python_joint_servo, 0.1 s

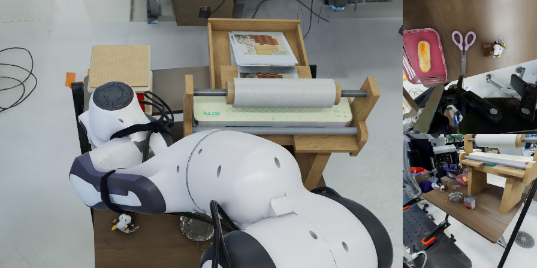R joints 5 43 24 -97 -20 141 -43, 616 320 144, 5 9 -99, -98 18 -3, 88. Camera 136 190 1093, 54 -7 -84, -4 -100 6
arm.servo_j([0.084, 0.758, 0.423, -1.695, -0.342, 2.460, -0.752])
arm.gripper.move(0.088)

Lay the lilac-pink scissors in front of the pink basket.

arm.servo_j([0.087, 0.769, 0.422, -1.682, -0.342, 2.457, -0.753])
arm.gripper.move(0.087)
